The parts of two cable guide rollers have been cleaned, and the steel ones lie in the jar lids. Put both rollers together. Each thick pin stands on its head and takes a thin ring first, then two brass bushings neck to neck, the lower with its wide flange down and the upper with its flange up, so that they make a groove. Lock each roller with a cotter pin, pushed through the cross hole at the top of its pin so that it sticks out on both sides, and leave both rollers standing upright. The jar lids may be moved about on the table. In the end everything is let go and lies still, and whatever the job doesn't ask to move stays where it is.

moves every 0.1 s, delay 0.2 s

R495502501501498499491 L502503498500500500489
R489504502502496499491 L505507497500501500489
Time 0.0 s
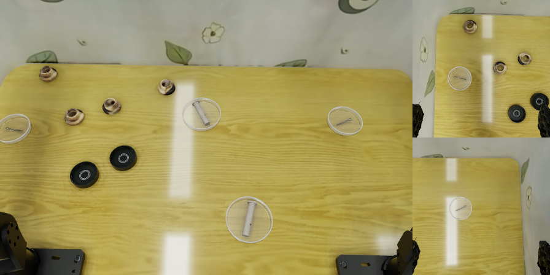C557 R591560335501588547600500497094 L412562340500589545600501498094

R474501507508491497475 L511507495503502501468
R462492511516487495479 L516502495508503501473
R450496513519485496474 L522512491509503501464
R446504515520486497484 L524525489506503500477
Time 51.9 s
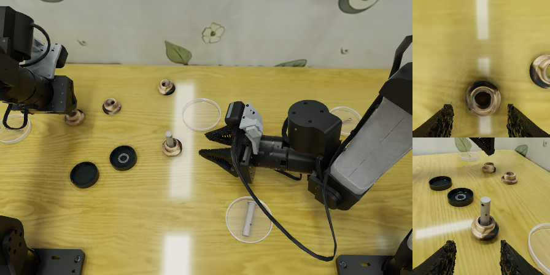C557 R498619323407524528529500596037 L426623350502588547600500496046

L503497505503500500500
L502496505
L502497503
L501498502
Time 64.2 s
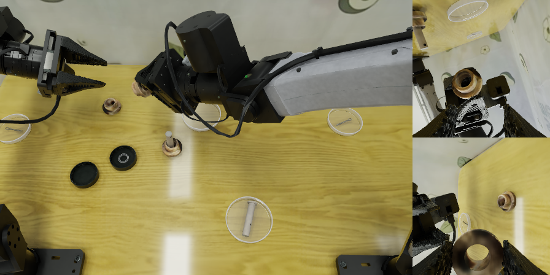C557 R471604344428555543564577508040 L454600348595532506506466594040

R516498483518475466490 L498503501
R516499483517473466490
R517502482515472466490
R518505482513471466490
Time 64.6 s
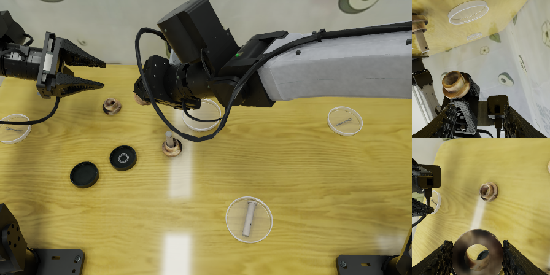C557 R472604340437567538577552535040 L453601348595531506505467594040

R518511481512470465490
R519518481510468464490
R521523480508467464490
R522528480507467465490
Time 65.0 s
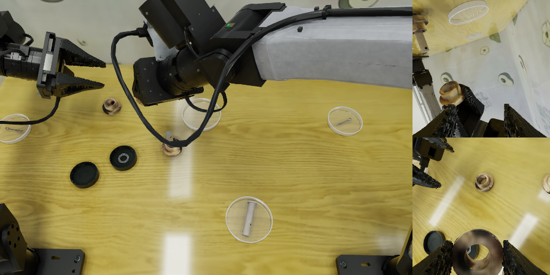C557 R472601338445576534575528559040 L453601349595531506505467594040

R523531480506467466490
R521532483503476474490
R519530486501484482490
R517521490499492488490
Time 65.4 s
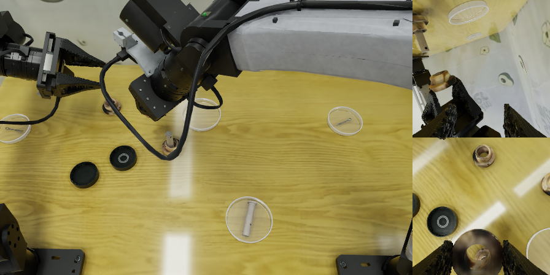C557 R474608334457586527560504580040 L453601349595531506505467594040

R516516492498495491490
R515514492497497492490
R515514491497497492490
R515514492497498492490
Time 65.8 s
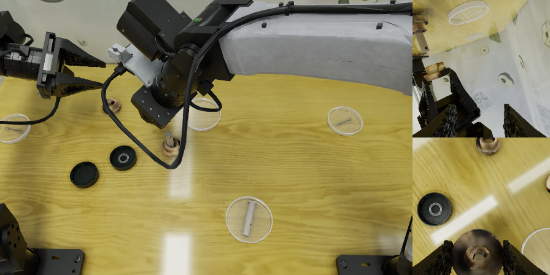C557 R474610334459587527556501583040 L453601349595531506505467594040

R515514492497498492490
R514514492496498493490
R512511493497499494490
R508507495498499496490
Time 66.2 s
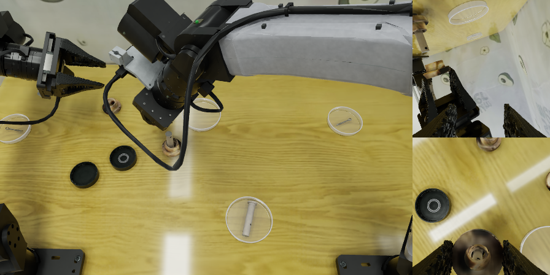C557 R476611333462589525554499584040 L453601349595531506505467594040

R504503498
hold
hold
hold
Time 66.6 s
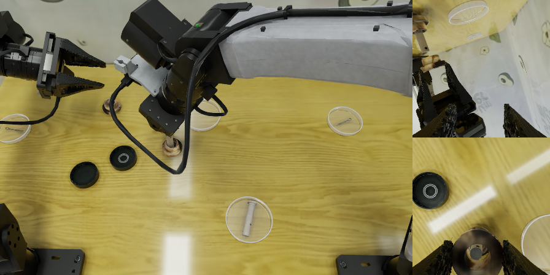C557 R478613332465591523553499585040 L453601349595531506505467594040

hold
R501498499
R503497497
R504499495
R505499494
R502498496501501503490
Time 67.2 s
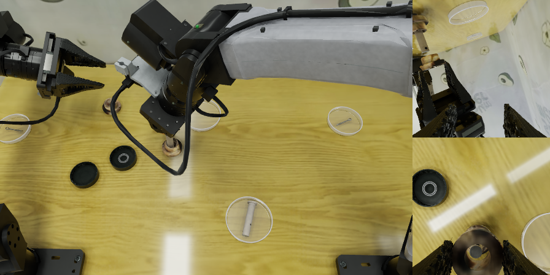C557 R479615331466591522553499585040 L453601349595531506505467594040

R498495499502501505490
R496491501503501505490
R496489500502501505490
R492484503503501506490
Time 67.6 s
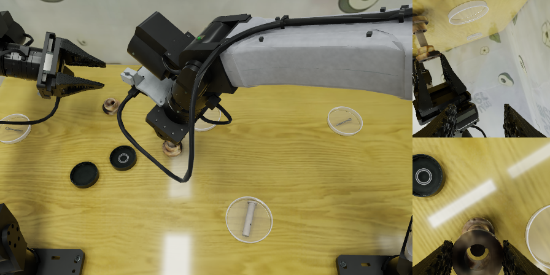C557 R482619330469593521553499585040 L453601349595531506505467594040

R492483503503501506490
R492483503503501506490
R492483503503501506490
R492483503503500506490
R493484502503501506490
R494486502503501505490
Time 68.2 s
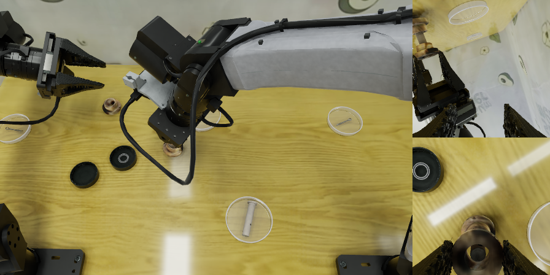C557 R481619330468592521553499585040 L453601349595531506505467594040

R496491501502501503490
R499499501
R501503501
R501503501
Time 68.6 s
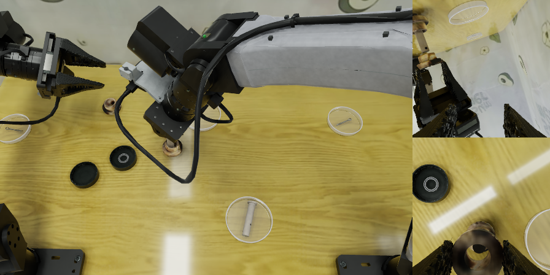C557 R480615330464590524554499584040 L453601349595531506505467594040

R501503501
R501503500
R501503500
R500503500
R500503500
R500503500
R500503500
R500505500
R500507500
R500509500
R501511499
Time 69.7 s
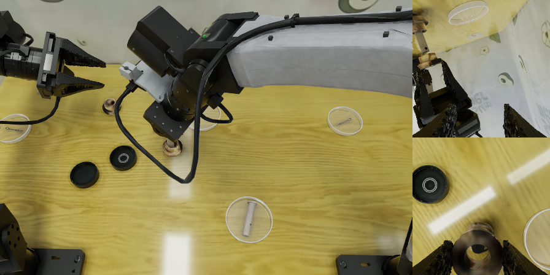C557 R480615330464590525554499584040 L453601349595531506505467594040

R501515499
R500519499
R500521500
R499522500
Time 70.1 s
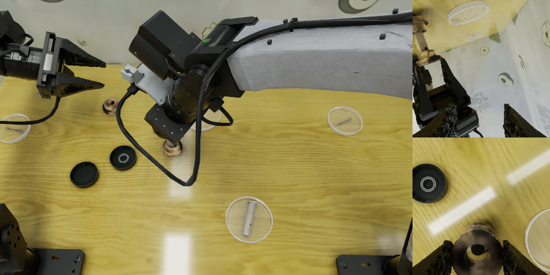C557 R480617330464590525554499584040 L453601349595531506505467594040

R499522500
R499522500
R499521500
R499519500
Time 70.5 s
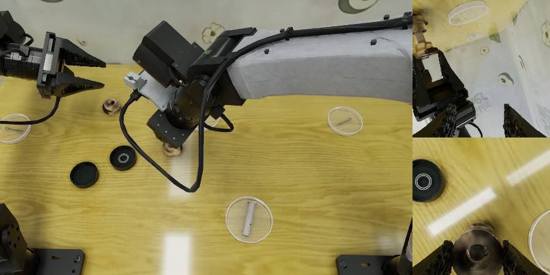C557 R480620330463590525554499584040 L453601349595531506505467594040

R499516499
R500514499
R500513499498499498514
R501513499498499498514
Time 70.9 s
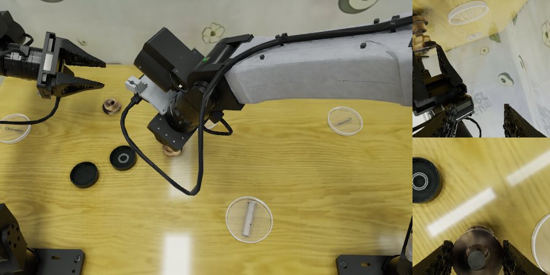C557 R480622331463589525554499584040 L453601349595531506505467594040

R501513498498499498513
R502513498498499497500
R503513497497499497500
R503510497498499498500
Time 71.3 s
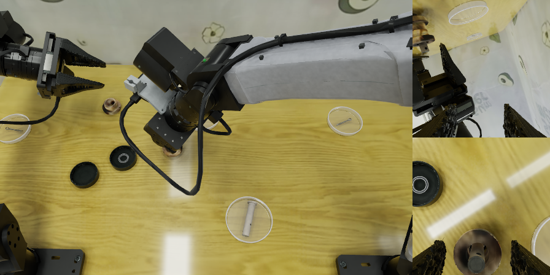C557 R479623331463589526554499584053 L453601349595531506505467594040

R502505498
R501502498
hold
hold
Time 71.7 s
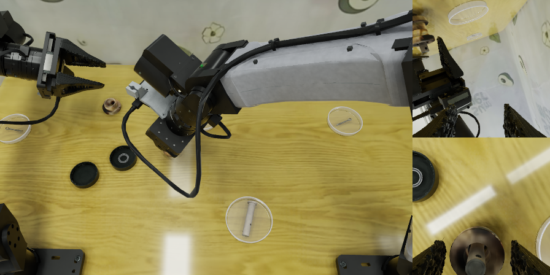C557 R480625330464590524554499584053 L453601349595531506505467594040

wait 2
R500490500 L500503497504503504500
R500481500 L501505494507506508500
R501461500 L502510489514512516493
R502440501 L503514485520518522493
R521438508505491496484 L503514482526523526493
R545447511509483491484 L501512482529525527500
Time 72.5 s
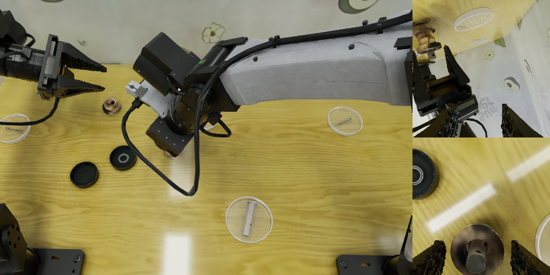C557 R479622331466591524554499584053 L454605346592540501515463592034

R569467514510477485481 L499512483530526527495
R580484516510475481489 L498514483530527527500
R587503510507472477485 L497516483529529527500
R587513504505471476490 L496518482528530527500
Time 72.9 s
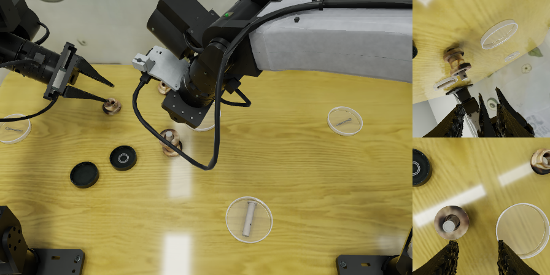C557 R493610337469591527540487591028 L456608342579561492546450573027

R587513502502470477492 L495519482527530526500
R586510502501471478500 L493519482527530525500
R583505504500472480500 L493517485527531525500
R582503504498472481500 L492516487527532524500
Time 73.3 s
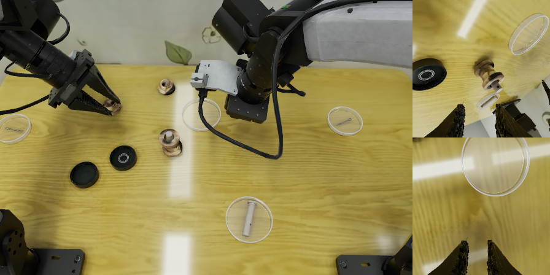C557 R522619341485596522510479597016 L458614335558581488577450539027

R582501504496473483500 L493515491528532523500
R582501504494474484500 L492514493528532523500
R581502501492474485500 L493512496529532522500
R580503499490474486500 L494509498530532522500
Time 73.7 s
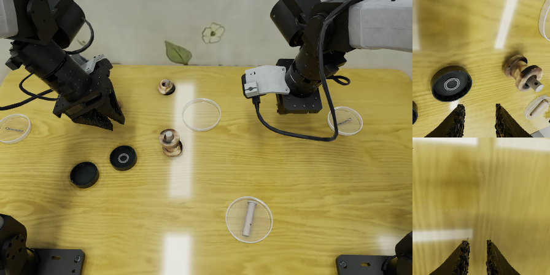C557 R543622346493598518490481598016 L458618330540591491592460507027

R574506496487474488500 L494509499531532521500
R569508495485476490500 L494508501531532520500
R551505495487479492500 L491510500526527518500
R536498495490483495500 L489512500522523517500
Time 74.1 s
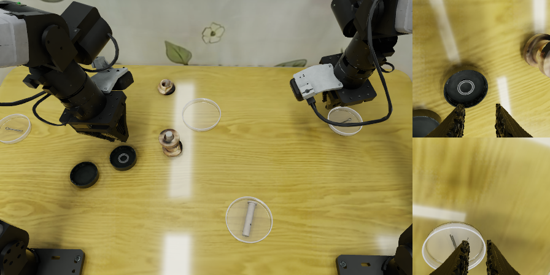C557 R567625349501599511470490595016 L460622325523597502593479469027

R519494493493488496500 L489508504516515512500
R509493491493492497500 L491502508513509508500
R506493489494495498500 L494497511511505504500
R505493489494498498500 L495497509509503503500
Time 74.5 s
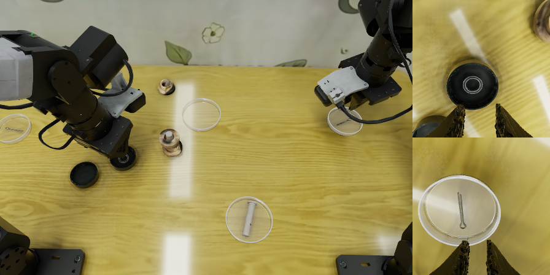C557 R575627351503600508458494591016 L458625322513599510587494451027

R505493489494499498500 L495497507508503503500
R505493489494500498500 L495498506507502502500
R505495490494500499500 L497497505506502502500
R504497490495500499500 L498498504504501501500
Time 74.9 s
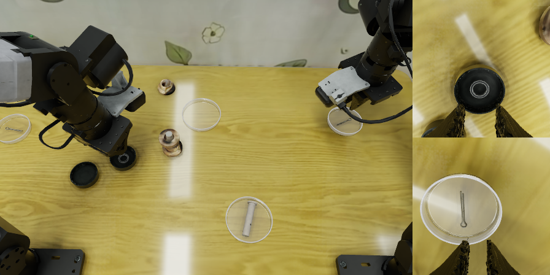C557 R575626351503600507456495590016 L457625324512598515586497449027

R503499491496500499500 L499499503
R501500494
R500500497
hold
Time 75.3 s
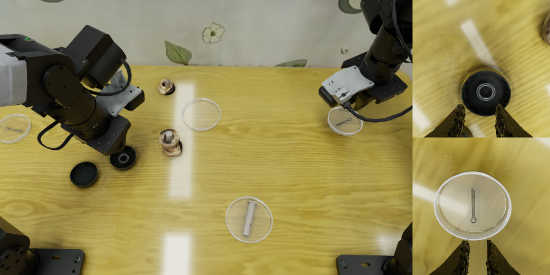C557 R576625348504600503456499590016 L457625325511598518585500448027

hold
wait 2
R500505501 L501504498
R501509501 L502509498
R502517501501501500500 L503515498
